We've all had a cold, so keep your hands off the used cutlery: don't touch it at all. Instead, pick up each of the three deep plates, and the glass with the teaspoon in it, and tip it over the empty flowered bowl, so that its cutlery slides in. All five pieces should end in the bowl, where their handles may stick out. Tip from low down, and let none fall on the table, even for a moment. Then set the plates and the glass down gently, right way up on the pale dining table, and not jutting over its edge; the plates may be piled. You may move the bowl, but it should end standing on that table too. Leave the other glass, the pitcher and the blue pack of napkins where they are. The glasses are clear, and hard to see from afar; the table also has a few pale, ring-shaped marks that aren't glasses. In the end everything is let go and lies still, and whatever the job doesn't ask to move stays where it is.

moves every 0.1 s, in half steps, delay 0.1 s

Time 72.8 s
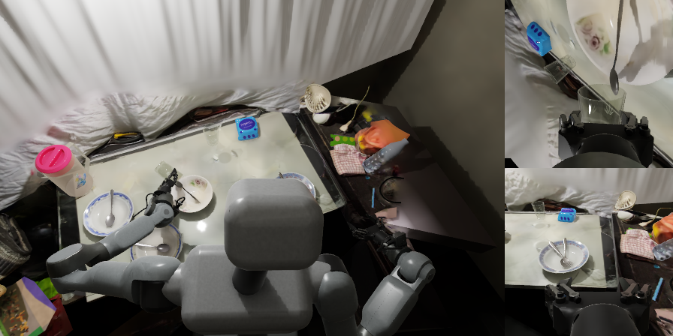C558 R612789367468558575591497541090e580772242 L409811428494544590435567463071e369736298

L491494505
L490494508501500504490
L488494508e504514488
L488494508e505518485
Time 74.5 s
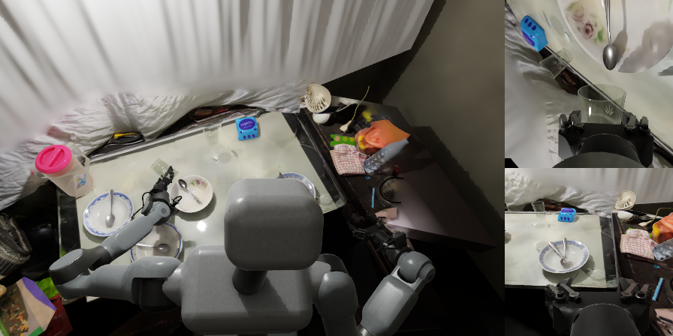C558 R612789367468558575591497541090e580772242 L404810431492541591432565465071e370741295

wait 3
L496498506499498498490e503504501
L488498519499492490490e508514506
L475500536496482478490e517530511
L461502552497474467490e527542516
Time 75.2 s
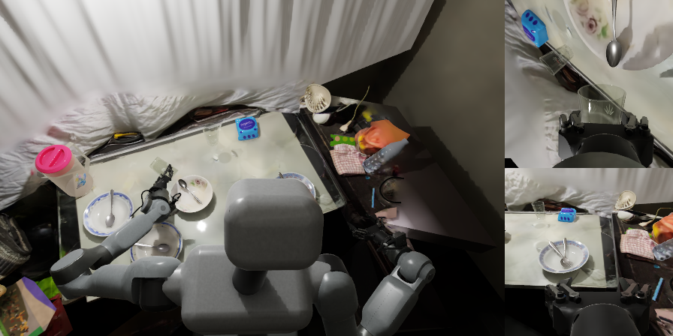C558 R612789367468558575591497541090e580772242 L402810434491542590438568462071e372743296

L454500561498470458490e536554519
L450506564496466446490e545560520
L452510562496462434490e555566523
L458516555497462425490e563568522
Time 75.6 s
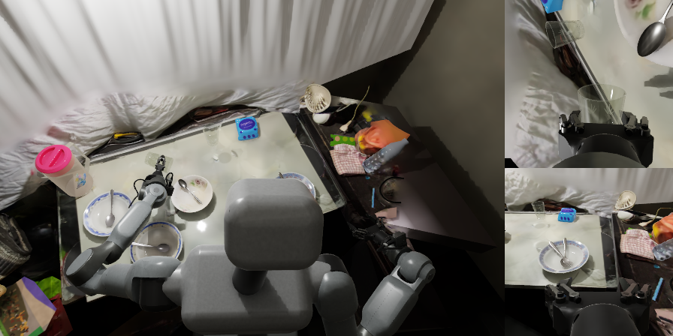C558 R612789367468558575591497541090e580772242 L395811446488550586475582449071e380754300

L466518548500464415490e569568522
L476524540503464408490e576566522
L483524531508466404490e581562520
L493524522512468402490e583556518
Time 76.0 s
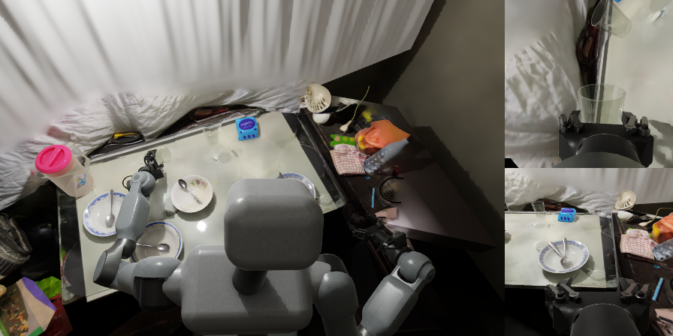C558 R612789367468558575591497541090e580772242 L391815455500553585541577452071e394768304

L490524514515468405490e582548516
L490524508517470411490e580542516
L489524500518472419490e575534514
L487522494518472430490e567526510
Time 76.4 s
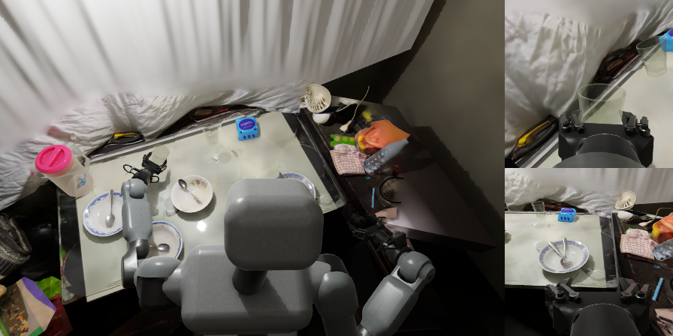C558 R612789367468558575591497541090e580772242 L390819458512538592589536473071e410777307

L487520492516476443490e555520506
L490518491513482459490e540514505
L494510494508490476490e524508502
L499502498505496490490e509502501
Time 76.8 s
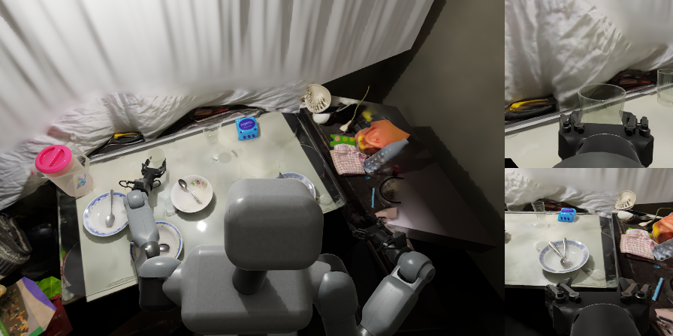C558 R612789367468558575591497541090e580772242 L388823457509524597599503490071e421781309

L503496501
L505494502
L507494502
L506494504
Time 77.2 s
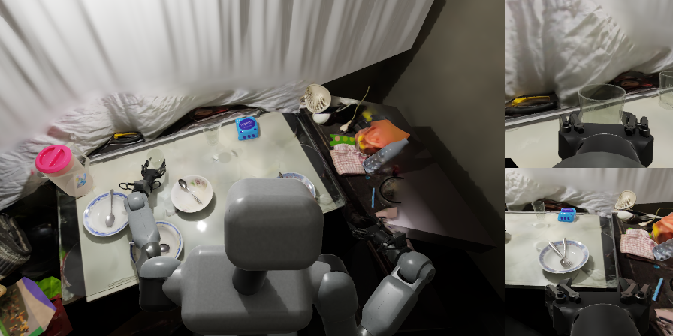C558 R612789367468558575591497541090e580772242 L387823456508523597600500492071e422781309

L506494504
L505496502
L503498501
hold
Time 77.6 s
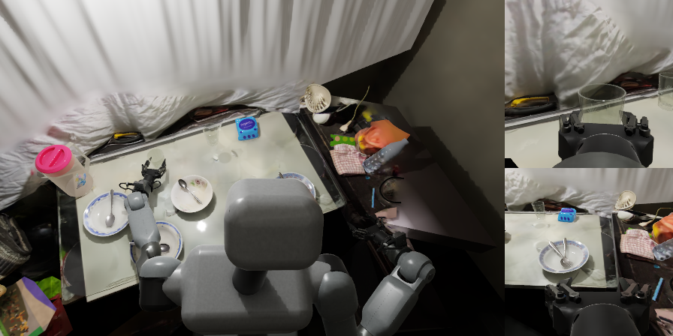C558 R612789367468558575591497541090e580772242 L388823456508523597600500491071e422781309

L503508501
L503516501
L502524499
L499526498
L499522498
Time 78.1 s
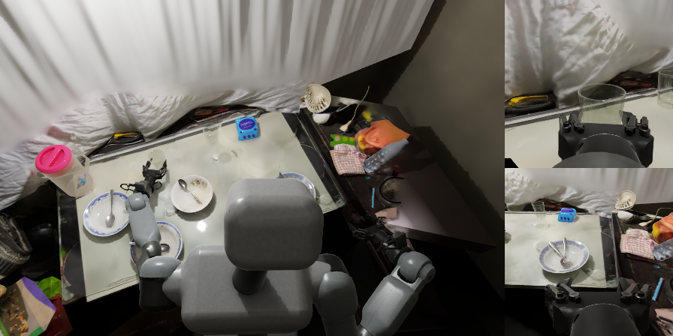C558 R612789367468558575591497541090e580772242 L388825457509522597600500491071e422781310

L497516499
L498508501498500501519
L499508498498500501519
L499506498498500501516
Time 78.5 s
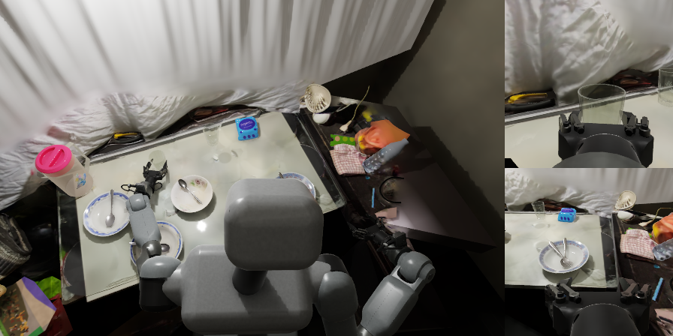C558 R612789367468558575591497541090e580772242 L388827457509522597600500491078e422781311

L499508496498500501505
L499508496
L499508496
L499508496
L497504486
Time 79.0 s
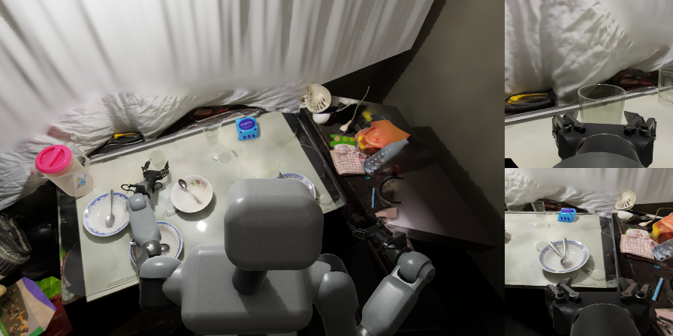C558 R612789367468558575591497541090e580772242 L388827457509522597600500491088e422781310

L498500475
L496494472
L495490474e490506465
L497488473e490504465
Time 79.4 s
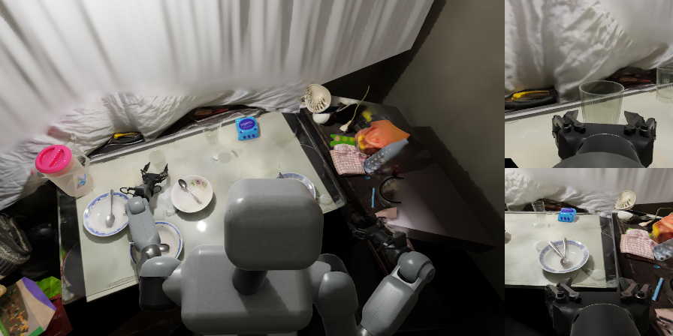C558 R612789367468558575591497541090e580772242 L388827452509523597600500491088e421782306

L498492471
L500492475
L498492484
L498488484
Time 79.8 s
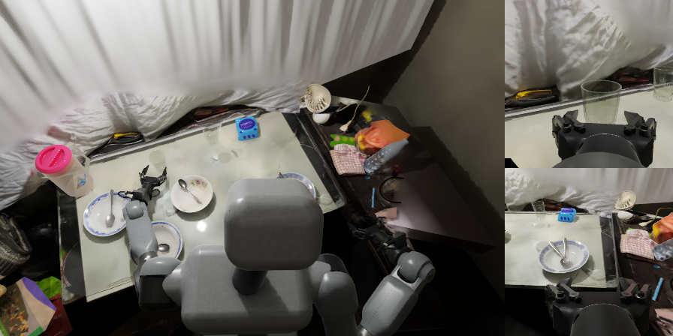C558 R612789367468558575591497541090e580772242 L387826447509523597600501491088e420783299

L497482480
L498482475
L498480477
L498476482
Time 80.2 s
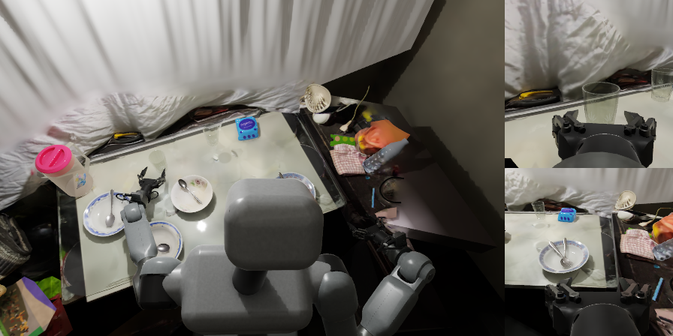C558 R612789367468558575591497541090e580772242 L387824443509523597600501491088e420784295

L498472484
L497468486e489498476
L497472486e488498479
L500484494
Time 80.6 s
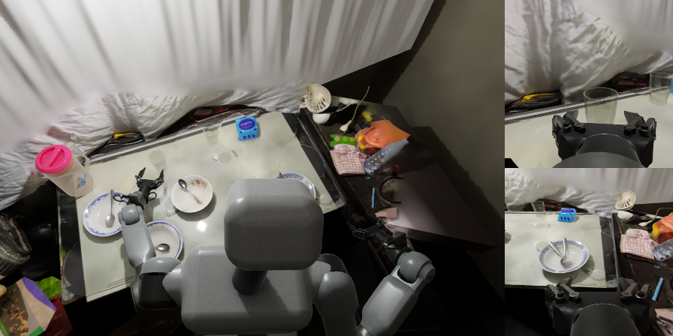C558 R612789367468558575591497541090e580772242 L386819440509523597600500491088e420784290

L502494499
hold
hold
L500488500
L500476500
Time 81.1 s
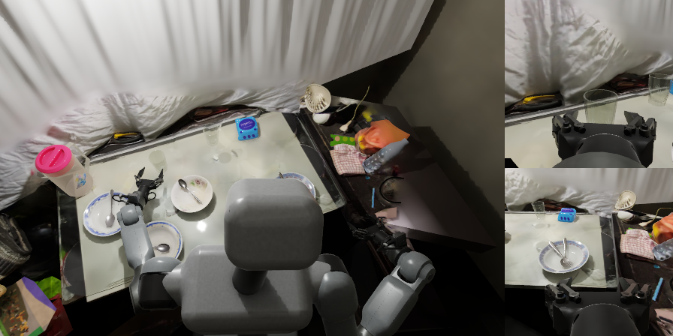C558 R612789367468558575591497541090e580772242 L387817439509523597600500491088e419784289

L498466501
L497474499
L497474499
L497474499
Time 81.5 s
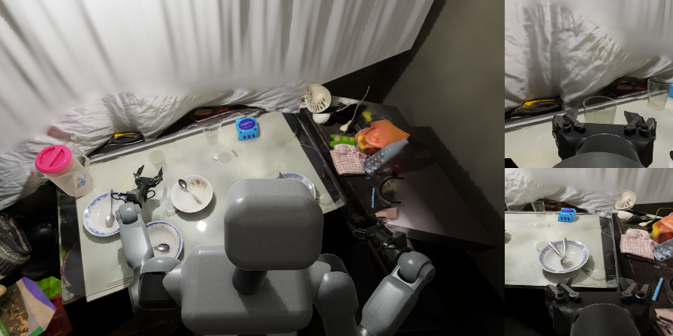C558 R612789367468558575591497541090e580772242 L387813439509523597600500491088e419784288

L496466501
L498474501
L497486499
L497496499
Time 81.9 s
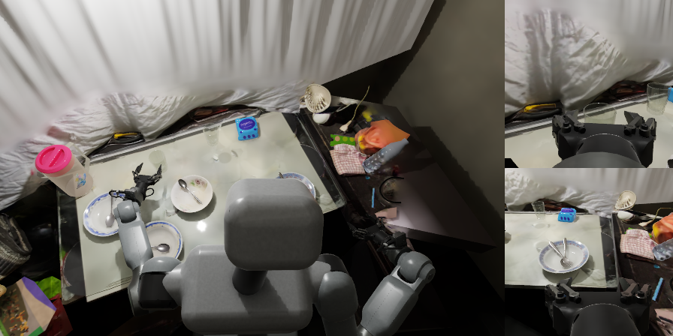C558 R612789367468558575591497541090e580772242 L387808439509523597600500491088e419784288

hold
hold
L491502493499500503500e500500494
L475510471500498513500e500500477
L454520442499496528500e502500453
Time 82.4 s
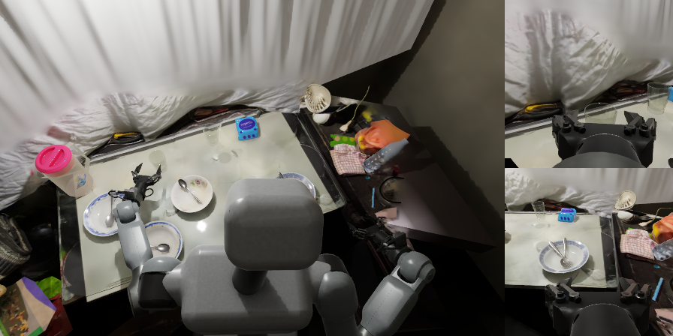C558 R612789367468558575591497541090e580772242 L385808438508523597600503491088e419784286

L435528411495494540500e505498430
L422524387495496551500e508494414
L417520366491500558500e509488399
L417514349487502564500e510480390
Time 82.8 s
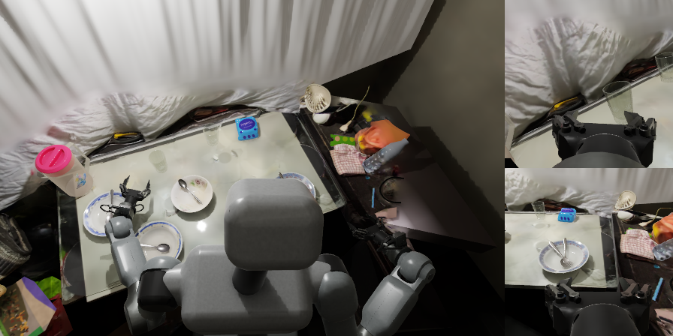C558 R612789367468558575591497541090e580772242 L372813419498527596594534492088e419783272

L423504341482508570500e510470384
L432496337478514571500e510460384
L441490338474518571500e509452387
L452486345471520568500e510446395
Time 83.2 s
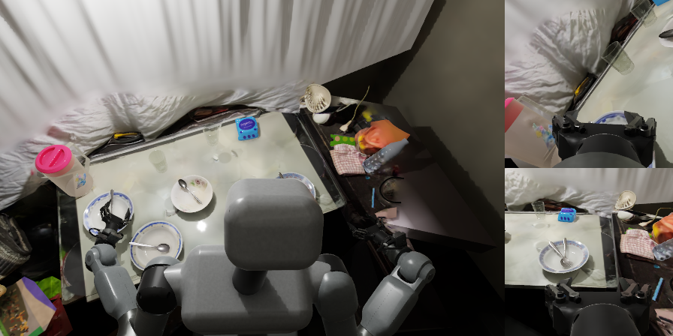C558 R612789367468558575591497541090e580772242 L356815386489537592564574478088e421776249

L463484358468522560500e507442406
L471482375467522552500e506444421
L478484395470520542500e505450437
L485486422477516531500e505462454
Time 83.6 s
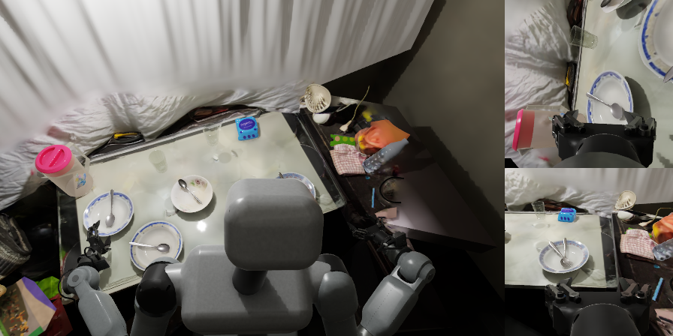C558 R612789367468558575591497541090e580772242 L349812358484552584524584452088e422766232

L492492454487510517500e503476473
L498496484496504506500e501492491
hold
hold
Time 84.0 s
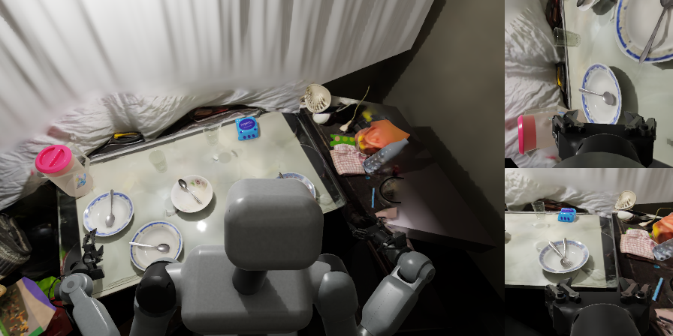C558 R612789367468558575591497541090e580772242 L347811350483557580511582444088e423761226

hold
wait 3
L498510507500500500460
L496518514500500500460
L498516511500500500460e475486496
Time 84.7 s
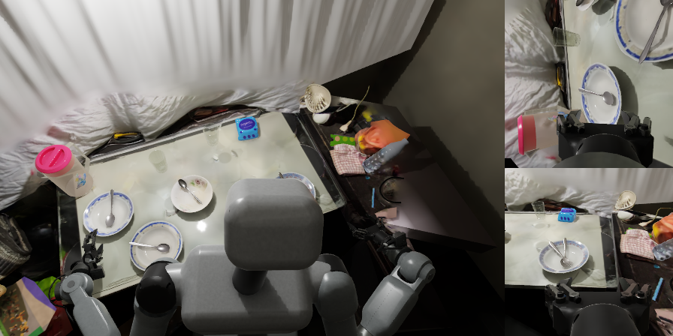C558 R612789367468558575591497541090e580772242 L347812351483557580511582444068e422761227

L498520507500500500471e473480490
L501530502497500499483
L500536500499500498493
L498532505
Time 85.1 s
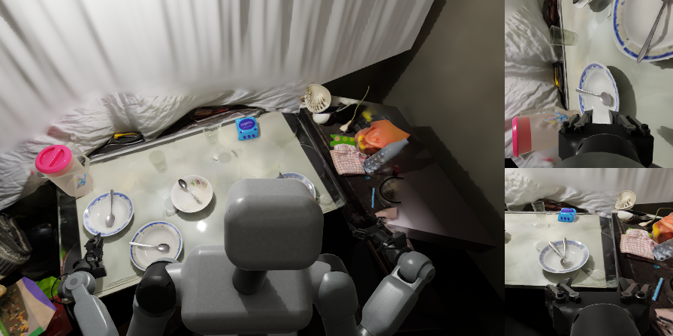C558 R612789367468558575591497541090e580772242 L346816352483557580511582444031e419760227

L499524503e485492499
L501524504e482488498
L501528502
L500536500
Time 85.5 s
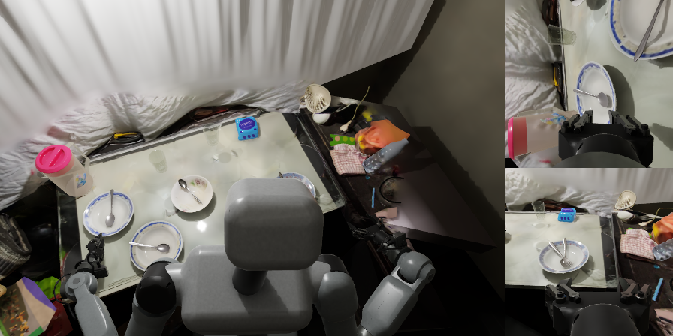C558 R612789367468558575591497541090e580772242 L346821353483557581511582444031e417760228

L498532505
L499524503
L499520509e485496505
L497522516e480498509
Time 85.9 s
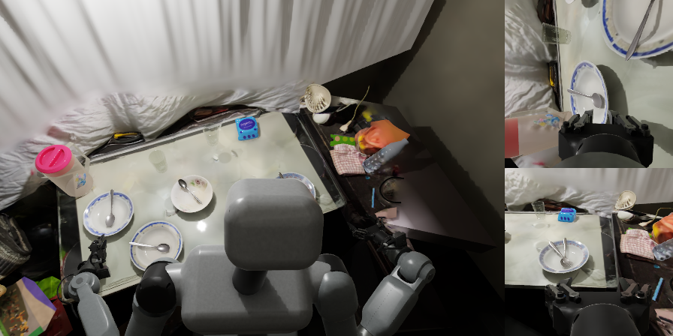C558 R612789367468558575591497541090e580772242 L346825354483557581511582444031e417761229

L498526518
L497528516
L498518511
L498516513
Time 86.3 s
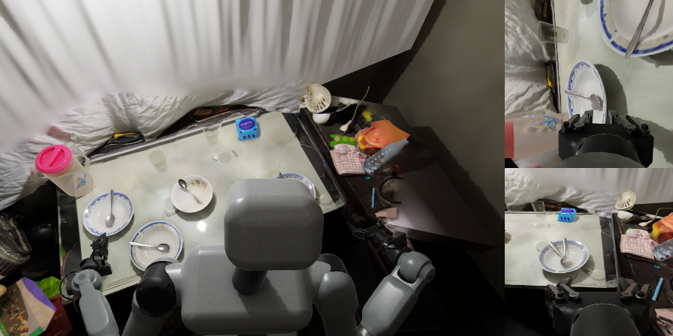C558 R612789367468558575591497541090e580772242 L345829357483557581511582444031e414762232

L496516518
L495518523
L495520523
L496514514
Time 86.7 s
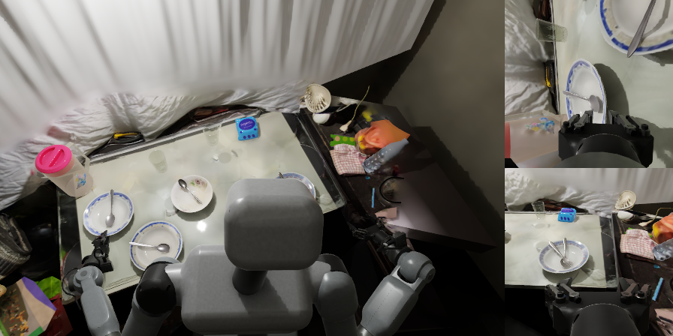C558 R612789367468558575591497541090e580772242 L344832361483557581511582444031e412764235

L496514514
L496516518
L496518525
L495514517
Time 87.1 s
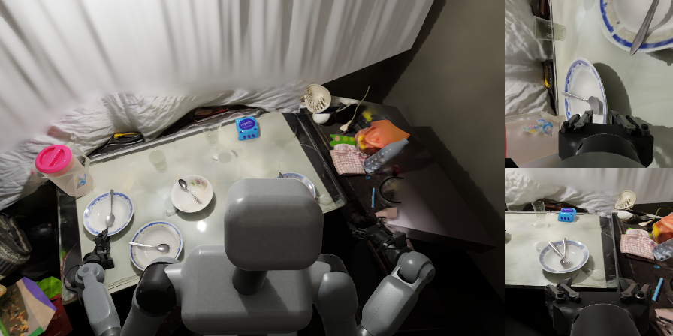C558 R612789367468558575591497541090e580772242 L343835365483557580511582444031e411765238

L496514514
L497516516
L498510511500500500469
L499504504498500501469
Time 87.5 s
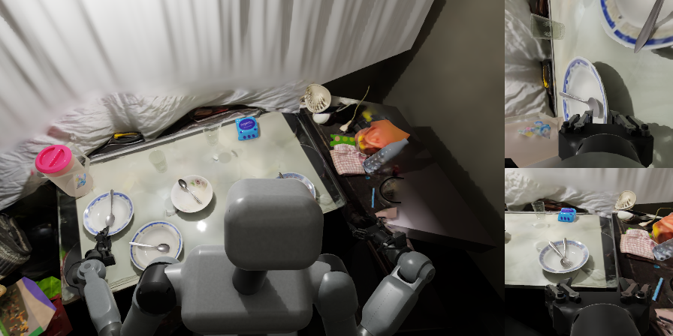C558 R612789367468558575591497541090e580772242 L343837368483557581511582444025e410767242

L500504500498500501480
L501496504502500499494
L499496504502500499494
L499496504502500499494
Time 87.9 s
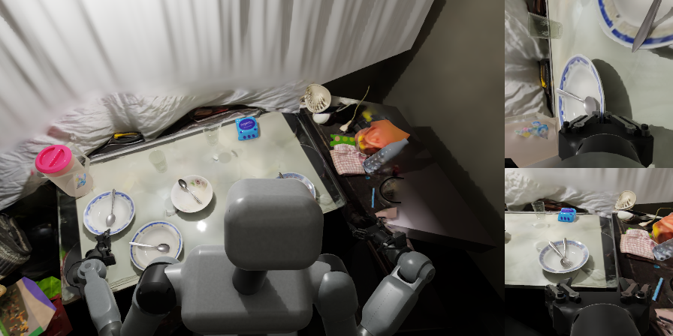C558 R612789367468558575591497541090e580772242 L343838368483558580511581443007e410767242

L499484504
L499474504
L498462505
L496460506
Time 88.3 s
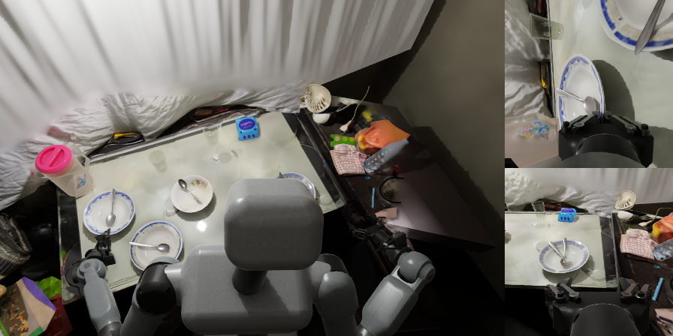C558 R612789367468558575591497541090e580772242 L343836368484558580512581443007e409767241

L495460504
L497470503
L497470503
L497468503
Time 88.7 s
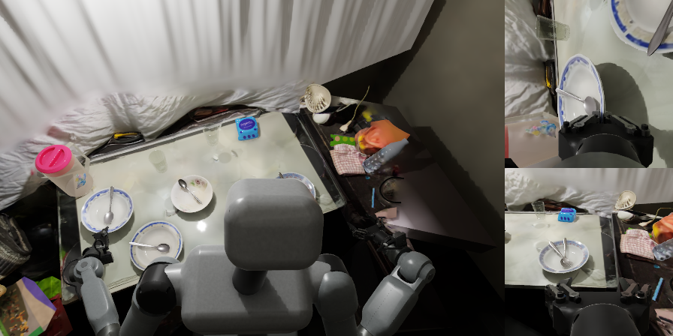C558 R612789367468558575591497541090e580772242 L343831368484558580512581443007e409765240

L495460504
L495468504
L497482503
L497492503
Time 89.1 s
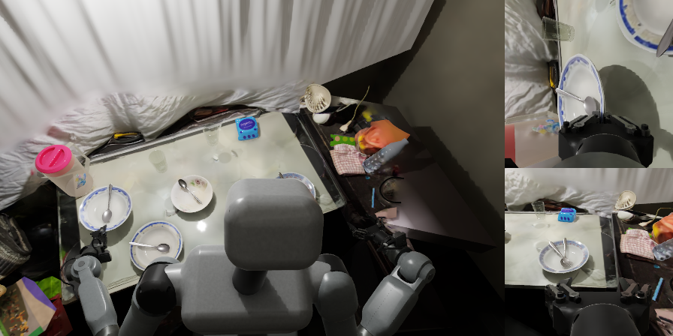C558 R612789367468558575591497541090e580772242 L343826368484558580512582443007e409764239

L497494503
L497494503
L497492503
L499494503
L499494503
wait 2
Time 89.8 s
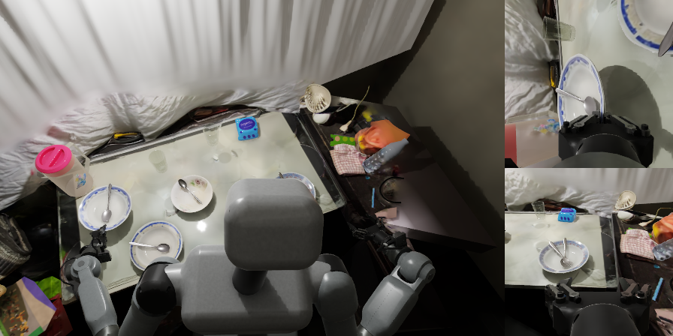C558 R612789367468558575591497541090e580772242 L343826368483558580512582444007e408764239

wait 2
L503494508503504501494e494496500
L509474531503512503494e470484506
L522454558504524505494e437466514
L541436579505536507494e412446522
L559430589505544507494e397430534
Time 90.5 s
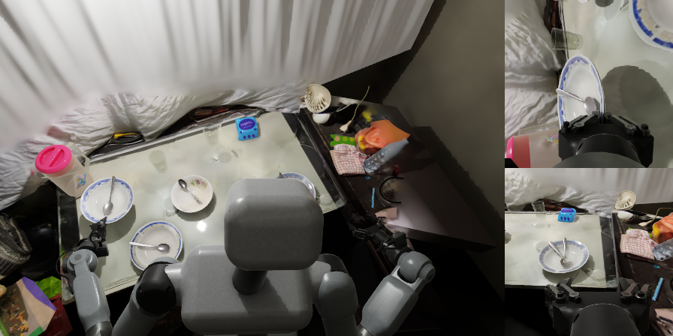C558 R612789367468558575591497541090e580772242 L347815380494554584500584446007e397757242

L575432586502548506494e391414545
L589438577499552504494e393402557
L597448565495550504494e402396566
L596460549492546503494e417398572
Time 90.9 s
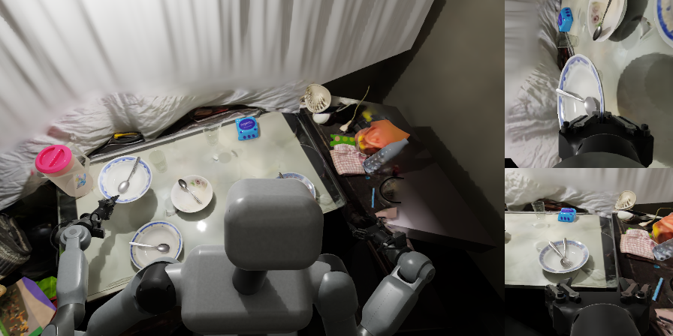C558 R612789367468558575591497541090e580772242 L362801396520552583481585451007e378741251

L592472533492542501494e436404571
L577484520489534500494e453416565
L556494508490524501494e469436551
L530500502494514500494e483462529
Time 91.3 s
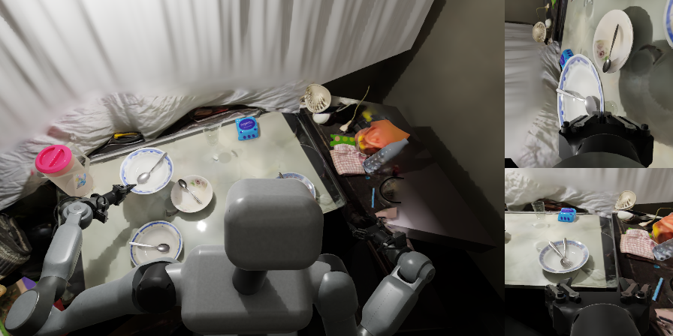C558 R612789367468558575591497541090e580772242 L380794403541556572467582454007e366723265

L511504496497506499494e495486510
L497506497
L493506498
L495504498
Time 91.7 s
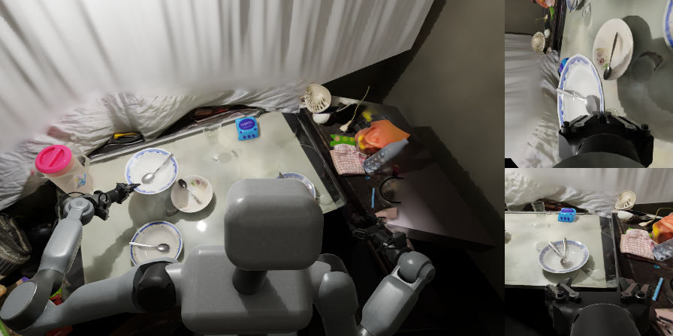C558 R612789367468558575591497541090e580772242 L384794404545557569465582455007e364719268

L495504498
L495504498
L496502499
hold
hold
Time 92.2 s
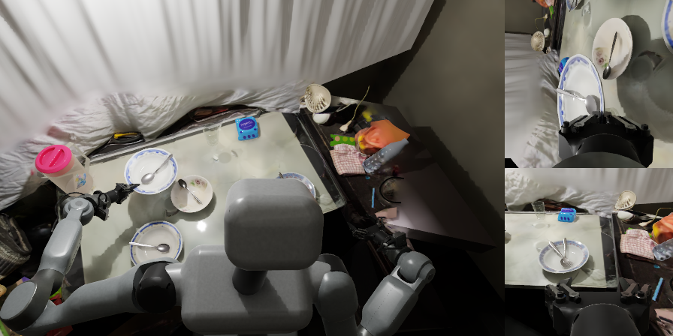C558 R612789367468558575591497541090e580772242 L383794403544558569465582454007e364719268

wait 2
L499498498501500508494
L497496499503500516494
L503498503507500525494
L505504502509500531494e503498484
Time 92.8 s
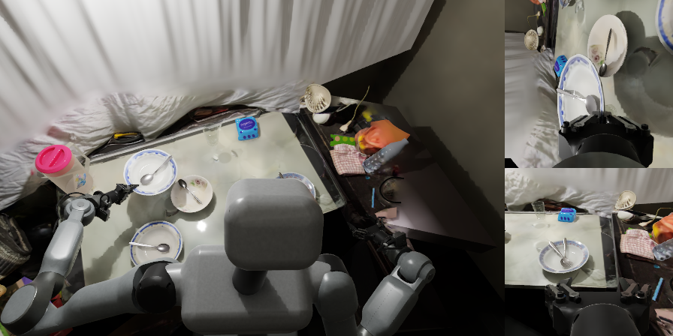C558 R612789367468558575591497541090e580772242 L382795403539560570458579455007e364720266

L513510500509500533494e503496484
L515512499510502535494
L518512498510502535494
L520516495508502533494
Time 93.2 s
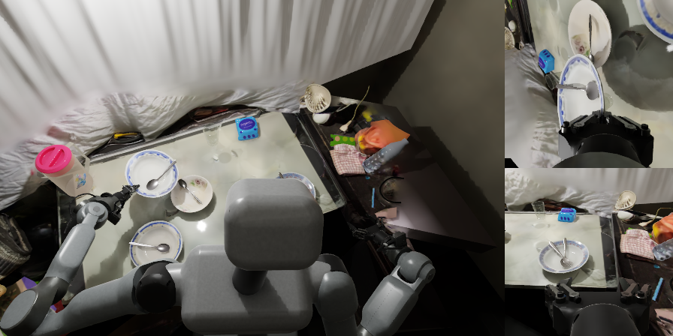C558 R612789367468558575591497541090e580772242 L382797403523563574439569460007e365721263

L525518493508502533494
L528516494508502535494
L533504492508502535494
L533492492510502535494
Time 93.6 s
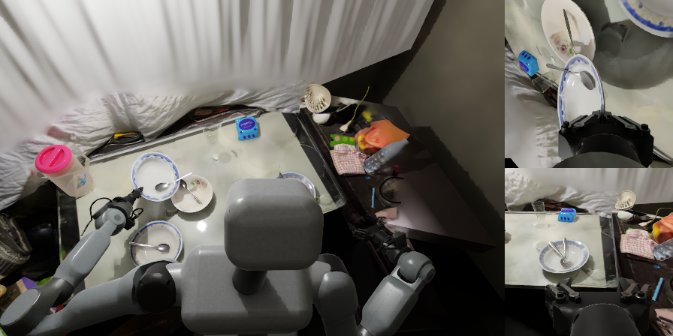C558 R612789367468558575591497541090e580772242 L385800403506563578423553463006e365719264

L532482495508502529494
L530480494506502523494
L527474497505502521494
L520484497505502513494
